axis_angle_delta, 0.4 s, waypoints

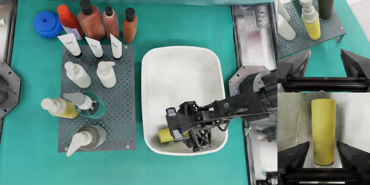R -140 -191 33, -25 24 -94, 96 19 -21, 54. L -78 262 278, -26 -69 -68, -94 34 1, 57. Camera -127 -8 691, 18 -5 -98, 0 -100 5

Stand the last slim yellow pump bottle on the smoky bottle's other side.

right position: 0.0 -0.1 -0.5; rotation: -0.85 -0.52 0.11 0.7; gripper: 5.1
left position: 0.0 0.0 0.0; rotation: -0.21 -0.97 0.10 0.2; gripper: 5.7
